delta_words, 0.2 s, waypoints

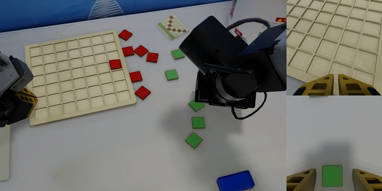R 153 533 359, 7 87 48, 99 -1 -13, 42. L -220 527 334, 63 63 45, 56 3 -83, 4. Camera 546, 0 84 55, 100 0 0

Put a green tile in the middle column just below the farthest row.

R down 1 away 1 tipaway 0 close 42 L down 13 near 10 tipnear 4 tipleft 1 close 1
